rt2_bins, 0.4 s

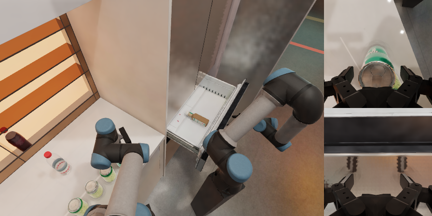R 357 -587 156, 70 43 -58, 52 -85 0, 85. L 336 246 381, 0 0 -100, -99 -11 0, 85. Camera -126 198 1313, 55 -25 -79, -41 -91 0

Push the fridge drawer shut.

0 144 137 128 128 128 128 0 128 128 130 128 128 128 0
